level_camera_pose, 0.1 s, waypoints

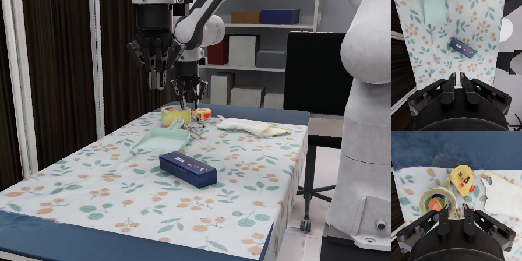R -22 340 1467, 4 100 1, 94 -3 -34, 32. L -83 159 923, 1 100 0, 93 -1 -37, 12. Camera 406, 0 28 96, 100 0 0
R495585617504600501594497466032 L479540481501600500593499463012

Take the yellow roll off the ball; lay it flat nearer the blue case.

R493589617500600500595500467032 L479540481500600500593500464012
